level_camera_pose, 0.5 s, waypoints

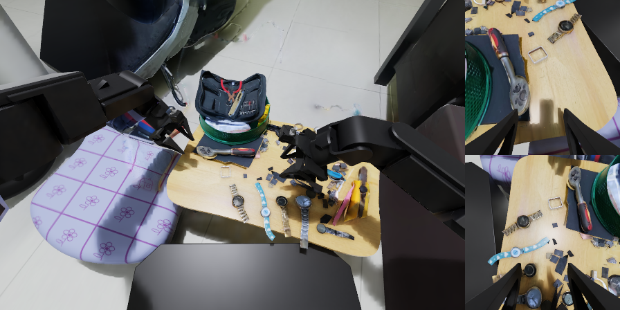R 126 445 231, -57 82 10, 17 0 99, 50. L -143 525 346, 62 72 -32, -46 -1 -89, 51. Base. Camera 612, 0 86 51, 100 0 0
R531611308443582510517500599050 L464631336562572468454499411051 B500500500

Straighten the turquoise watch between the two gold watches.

R532612307444582510517500598050 L464631337561572468455499411052
